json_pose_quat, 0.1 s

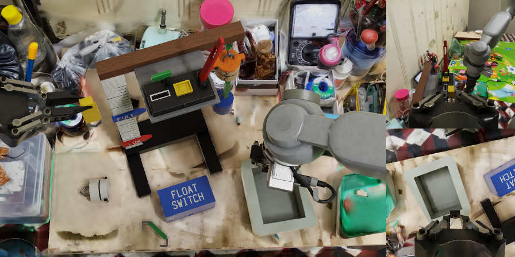R 417 -193 146, 12 -1 -99, 22 98 2, 19. L 422 111 476, 25 -87 -42, -96 -28 0, 12. Camera 121 -30 1148, 36 -2 -93, -4 -100 0
{"right": {"position": [0.417, -0.193, 0.146], "rotation": [0.059, 0.109, 0.992, 0.003], "gripper": 0.019}, "left": {"position": [0.422, 0.111, 0.476], "rotation": [0.324, 0.674, -0.504, 0.431], "gripper": 0.012}}

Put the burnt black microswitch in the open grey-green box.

{"right": {"position": [0.422, -0.207, 0.114], "rotation": [0.050, 0.115, 0.992, 0.004], "gripper": 0.000}, "left": {"position": [0.423, 0.111, 0.476], "gripper": 0.000}}
